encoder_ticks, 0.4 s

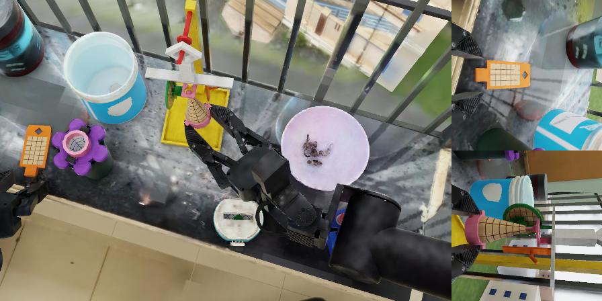R joints -18 -32 65 -91 -29 -13 -26, 472 13 92, 86 48 -17, 49 -87 2, 39. L joints -15 70 -42 -105 73 28 16, 454 334 25, 58 -16 -80, -27 -96 0, 47. Camera 174 34 891, 28 -6 -96, -21 -98 0
1847,1683,2783,1011,1722,1904,1755,39,1878,2840,1575,851,2883,2366,2232,47

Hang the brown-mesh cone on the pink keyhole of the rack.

1842,1674,2779,992,1717,1911,1754,0,1872,2827,1571,866,2871,2363,2226,38
